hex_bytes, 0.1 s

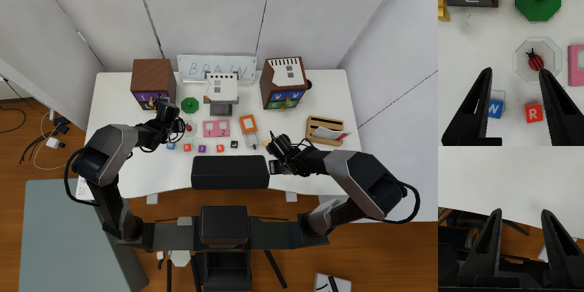R 222 875 207, -3 98 19, 100 1 9, 42. L -184 861 387, 4 80 60, 100 -5 0, 50. Camera 983, 0 95 32, 100 0 0

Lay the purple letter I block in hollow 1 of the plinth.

8008008008008008009187668968107E37F880B7BB
